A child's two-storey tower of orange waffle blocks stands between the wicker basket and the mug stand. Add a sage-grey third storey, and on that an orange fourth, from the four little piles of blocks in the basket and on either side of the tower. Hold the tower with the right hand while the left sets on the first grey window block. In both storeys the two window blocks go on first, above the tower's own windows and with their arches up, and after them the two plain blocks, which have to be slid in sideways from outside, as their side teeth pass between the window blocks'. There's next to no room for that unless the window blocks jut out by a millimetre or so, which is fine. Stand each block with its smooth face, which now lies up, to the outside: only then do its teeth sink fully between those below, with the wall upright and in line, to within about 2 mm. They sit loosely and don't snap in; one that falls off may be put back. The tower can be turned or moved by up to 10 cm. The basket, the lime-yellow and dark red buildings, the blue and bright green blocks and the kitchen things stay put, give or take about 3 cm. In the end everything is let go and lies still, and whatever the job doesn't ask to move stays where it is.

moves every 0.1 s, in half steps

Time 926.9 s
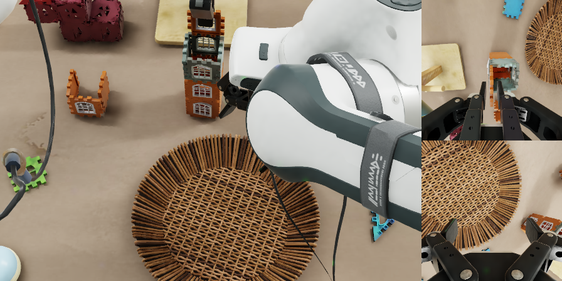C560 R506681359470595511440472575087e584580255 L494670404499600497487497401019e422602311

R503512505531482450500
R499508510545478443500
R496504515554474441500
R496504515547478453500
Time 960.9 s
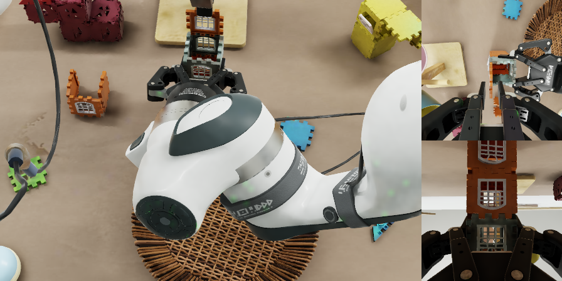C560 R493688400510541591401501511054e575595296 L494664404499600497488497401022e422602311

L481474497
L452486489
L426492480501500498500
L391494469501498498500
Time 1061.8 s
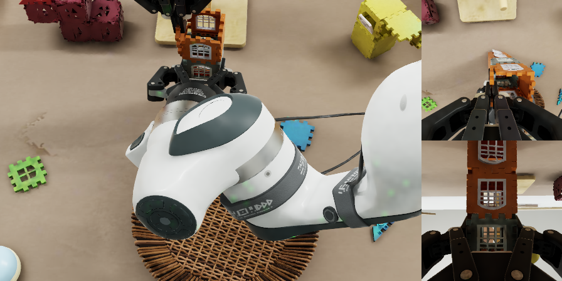C560 R493688400510541591401501511054e575595296 L485669399509600498599491488006e415591298

hold
hold
hold
hold
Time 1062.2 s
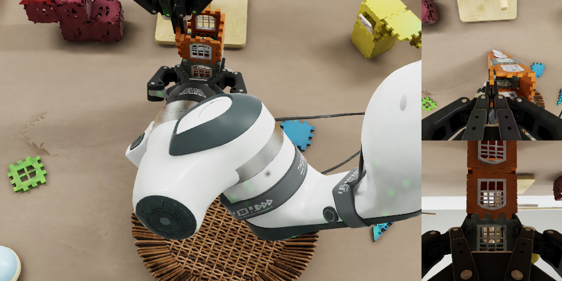C560 R493688400510541591401501511054e575595296 L485670399509600498599490488006e415591299

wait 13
L501500498
hold
hold
hold
hold
hold
hold
hold
hold
hold
L501500498500500503494
L503500497
hold
hold
hold
hold
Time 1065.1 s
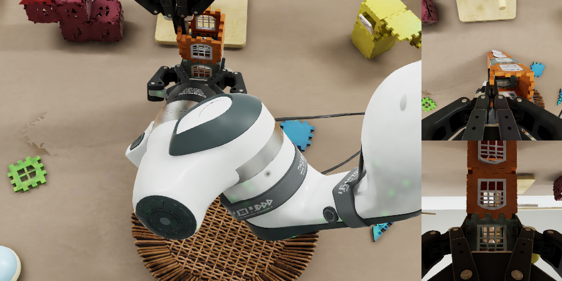C560 R493688400510541591401501511054e575595296 L486670398509600498599491488006e416591299

hold
hold
hold
hold
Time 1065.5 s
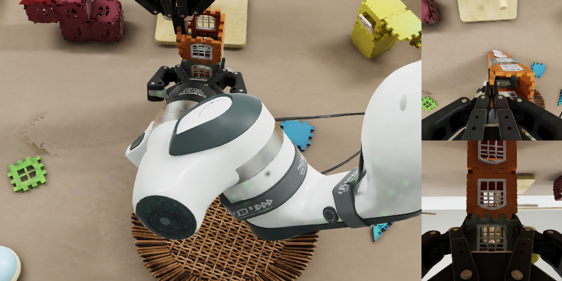C560 R493688400510541591401501511054e575595296 L486669398508600498599492488006e416592299

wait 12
L502500501
L503500503500500503494
L503500503
hold
hold
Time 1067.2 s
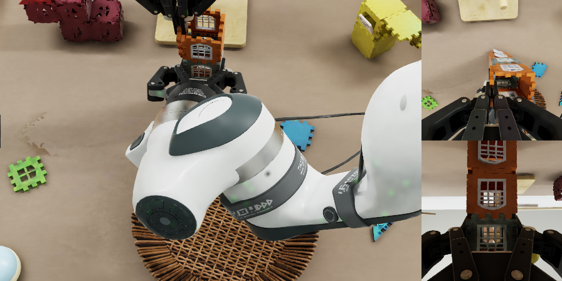C560 R493688400510541591401501511054e575595296 L486670398507600498599493488006e416592299

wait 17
L500500500
L501500498500500503494
hold
hold
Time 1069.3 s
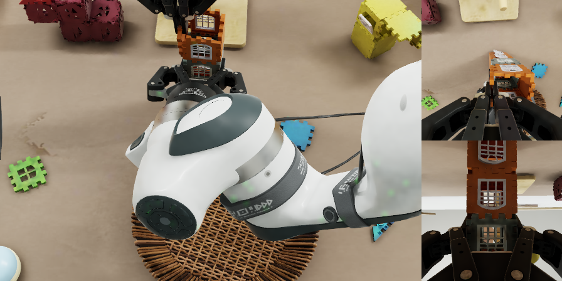C560 R493688400510541591401501511054e575595296 L486670399506600498599494488006e416592299

hold
hold
hold
hold
hold
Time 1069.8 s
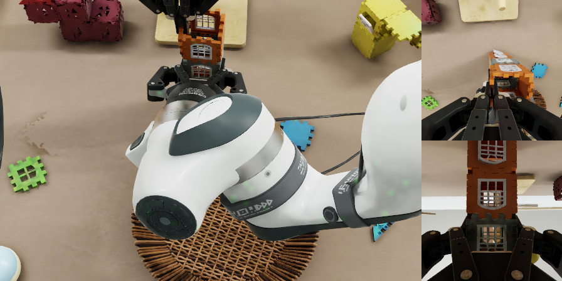C560 R493688400510541591401501511054e575595296 L486670399506600499599494488006e417592300

hold
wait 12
L502500501502500501494
L503500500502500504494
hold
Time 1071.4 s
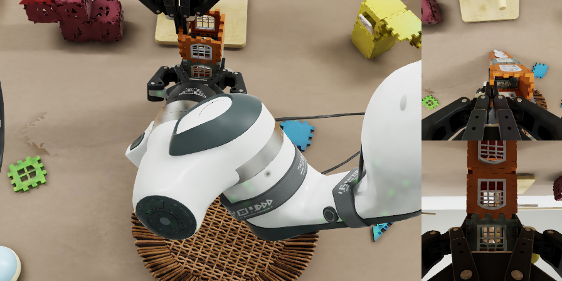C560 R493688400510541591401501511054e575595296 L486670398504600499599495488006e417592300

hold
hold
hold
hold
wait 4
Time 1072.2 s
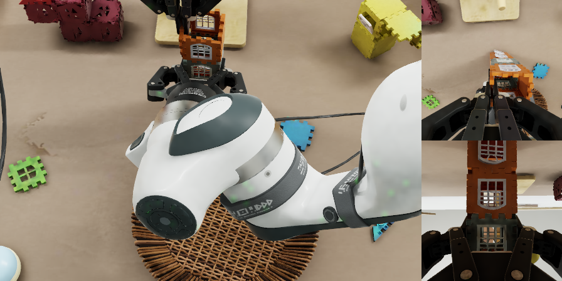C560 R493688400510541591401501511054e575595296 L486670398504600499599496488006e417592300

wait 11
L501500498499500502494
L503500500499500504494
hold
hold
hold
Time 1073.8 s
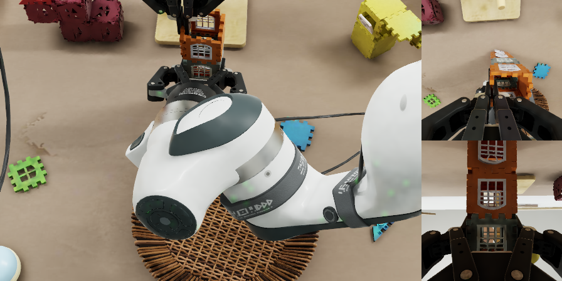C560 R493688400510541591401501511054e575595296 L487670398502600499599498488006e418593300

hold
hold
hold
hold
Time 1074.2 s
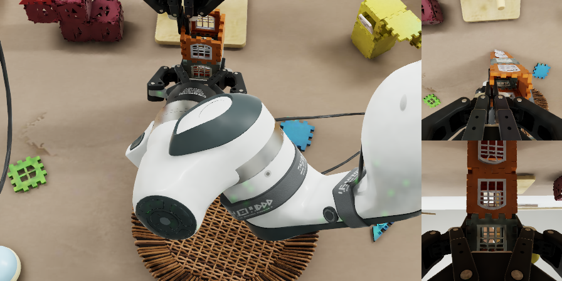C560 R493688400510541591401501511054e575595296 L487670399502600499599498488006e418593301

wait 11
L500500500502500501494
L501500498502500504494
hold
hold
hold
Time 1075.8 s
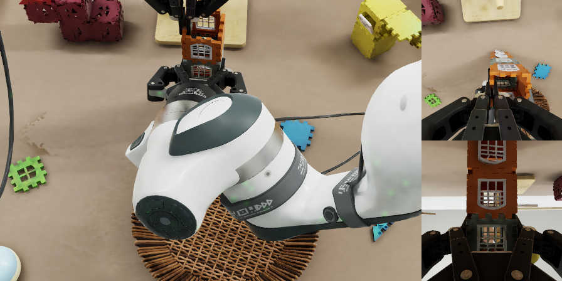C560 R493688400510541591401501511054e575595296 L487670398500600499599500488006e418593300

hold
hold
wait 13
L500500500500500500514
hold
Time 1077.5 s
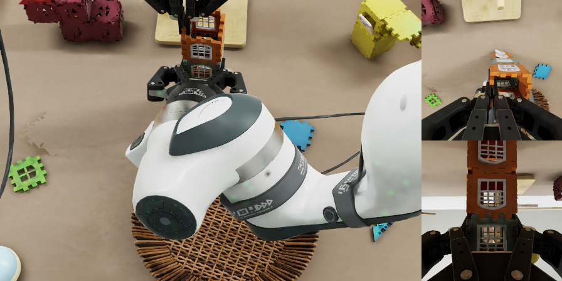C560 R493688400510541591401501511054e575595296 L487670398500600499599500488011e418593301

hold
L500500500500500500493
L500502500500500500490
L500502500500500500491
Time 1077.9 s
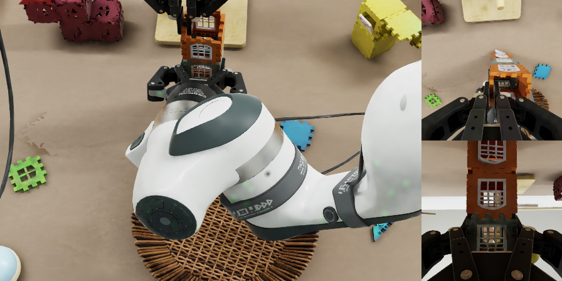C560 R493688400510541591401501511054e575595296 L487670398500600499599500488010e418593301

hold
hold
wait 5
L500500500500500500512
L500500500500500500512
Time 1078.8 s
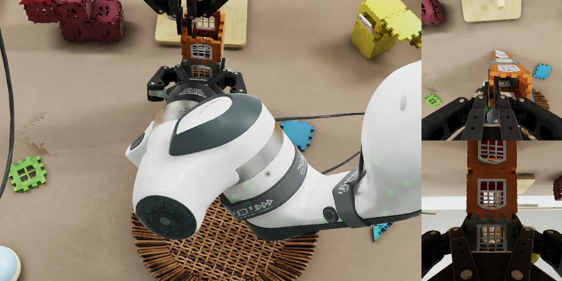C560 R493688400510541591401501511054e575595296 L487670398500600499599500488016e418593301

L500500500500500500511
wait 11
L500494500
L500488500
L500474500
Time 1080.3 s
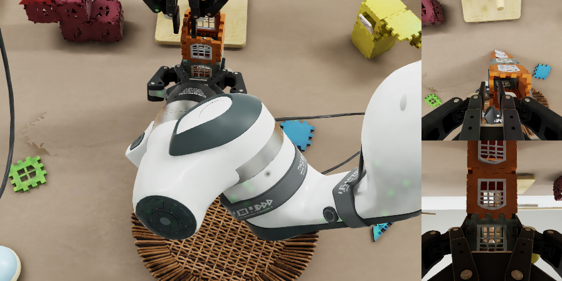C560 R493688400510541591401501511054e575595296 L487669399500600499599500488022e419593301

L500462500
L498456499
L498456499
L501466498500500500540
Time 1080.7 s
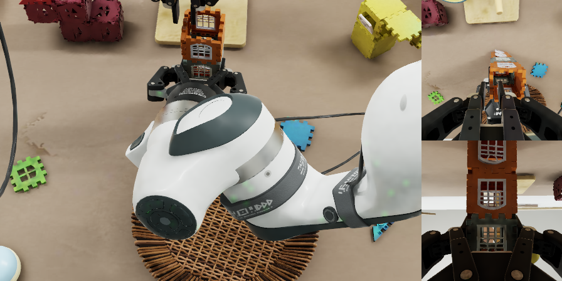C560 R493688400510541591401501511054e575595296 L487664399500600500599500488022e419593301

L504478495500500500540
L512488495500502500540
L516494493499502502539
L524496494499500502526
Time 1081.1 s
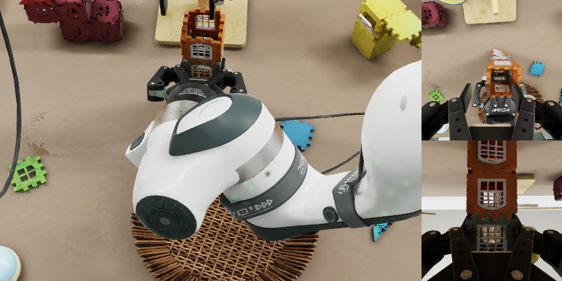C560 R493688400510541591401501511054e575595296 L489662398500600500599500488069e419593300

L528498495500500500513
L528500497
L524500499
L516500500
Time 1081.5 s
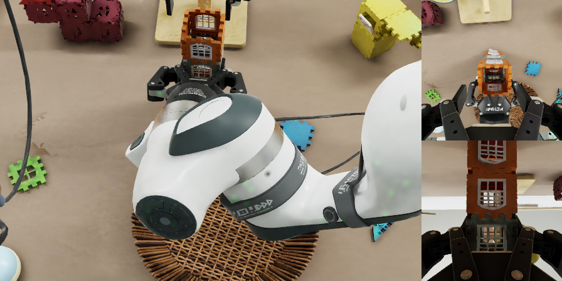C560 R493688400510541591401501511054e575595296 L492662397500600500599500488076e421594301

L510498501
L504500501
hold
L503508500
L503516500
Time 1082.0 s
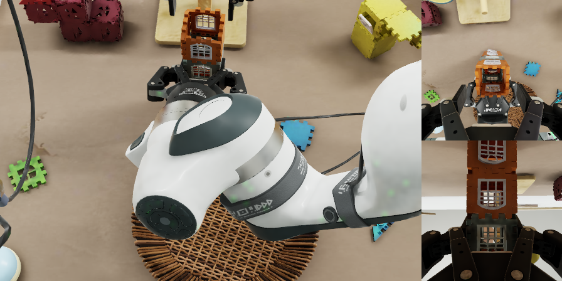C560 R493688400510541591401501511054e575595296 L493662397500600500599500488076e421595301

L503532500
L503544500
L503552500
L504554501
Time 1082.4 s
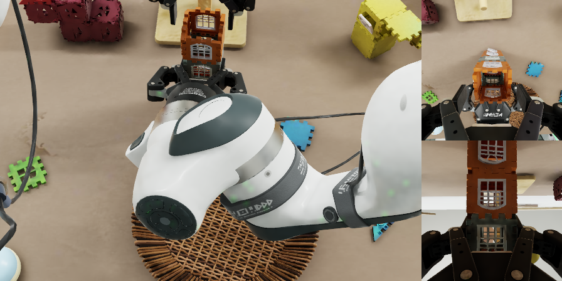C560 R493688400510541591401501511054e575595296 L493668397499600498599501488076e421596303

L503548503
L502542501
L499534502
L499526502
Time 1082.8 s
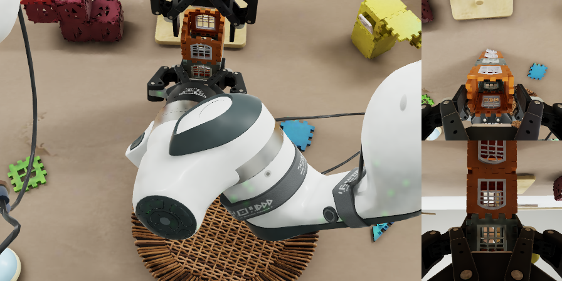C560 R493688400510541591401501511054e575595296 L494673397499600498599501488076e422596303

L497518503
L497512503
L497508503
L497506503
